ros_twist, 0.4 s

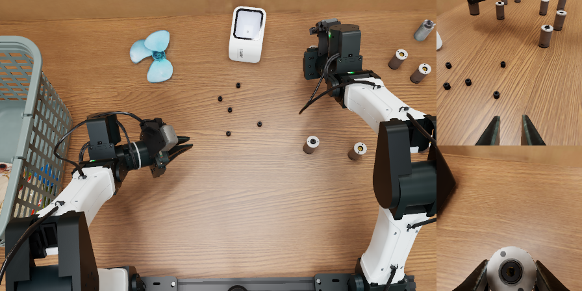R 558 -192 92, 74 13 -66, 15 -99 -3, 30. L 314 124 127, 34 -87 -36, -93 -37 0, 13. Camera 33 29 902, 33 3 -94, -1 -100 -4

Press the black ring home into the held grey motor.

right_twist: {linear: {x: 0.005, y: -0.004, z: -0.041}, angular: {x: -0.01, y: 0.01, z: -0.02}}
right_gripper: {position: 0.018}
left_twist: {linear: {x: -0.001, y: -0.001, z: 0.000}, angular: {x: 0.00, y: 0.00, z: 0.00}}
left_gripper: {position: 0.013}
